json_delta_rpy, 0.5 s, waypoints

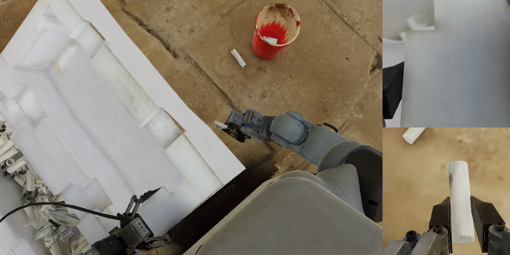R 277 -234 101, 49 25 -84, 46 -89 0, 19. L 179 54 492, -2 -92 -40, -100 3 -2, 82. Camera 143 30 1331, 16 -14 -98, -65 -76 0

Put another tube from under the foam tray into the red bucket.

{"right": {"position": {"x": 70.1, "y": -177.7, "z": 62.4}, "rotation": {"roll": -1.4, "pitch": 3.2, "yaw": -3.8}, "grip": 0.00}, "left": {"position": {"x": 0.1, "y": 0.0, "z": -0.1}, "rotation": {"roll": 0.0, "pitch": 0.0, "yaw": 0.1}, "grip": 0.70}}
